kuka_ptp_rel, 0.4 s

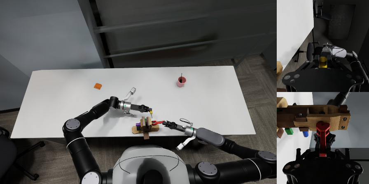R joints 44 81 -94 -112 -50 -17 -46, 299 -127 166, 37 93 -1, 1 1 100, 12. L joints -78 32 116 -71 -137 48 -46, 392 -44 166, -20 -98 -8, 1 -8 100, 15. Camera 59 29 1159, 43 0 -90, -5 -100 -2

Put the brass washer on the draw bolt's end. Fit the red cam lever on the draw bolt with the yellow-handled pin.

R: GRIP(0.0)
L: PTP_REL {A1 0.21, A2 0.80, A3 0.03, A4 -2.64, A5 -0.76, A6 -1.70, A7 1.64}
L: GRIP(0.0)
